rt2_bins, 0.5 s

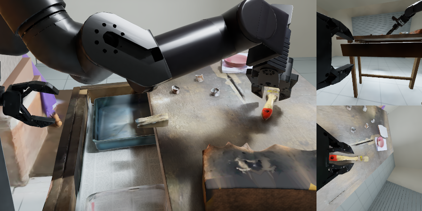R 551 52 38, 23 70 -68, 95 -31 0, 38. L -38 239 -105, 96 15 -22, -22 -3 -97, 93. Camera 316 -836 425, -4 90 -43, 100 4 0

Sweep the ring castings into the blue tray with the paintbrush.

0 130 132 118 128 128 128 164 128 128 128 128 128 128 25
